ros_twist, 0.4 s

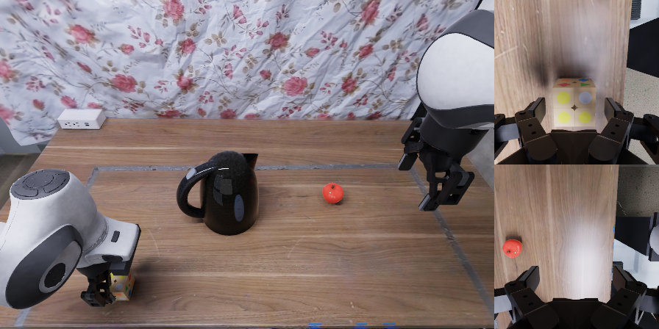R 328 -261 308, -2 0 -100, -100 1 2, 85. L 269 316 54, -1 0 -100, -100 2 1, 69. Camera 11 42 688, 70 -2 -72, -1 -100 2

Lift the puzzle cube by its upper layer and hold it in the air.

right_twist: {linear: {x: 0.000, y: 0.000, z: 0.000}, angular: {x: 0.00, y: 0.00, z: 0.00}}
right_gripper: {position: 0.085}
left_twist: {linear: {x: 0.001, y: 0.000, z: -0.011}, angular: {x: 0.00, y: 0.00, z: 0.00}}
left_gripper: {position: 0.069}
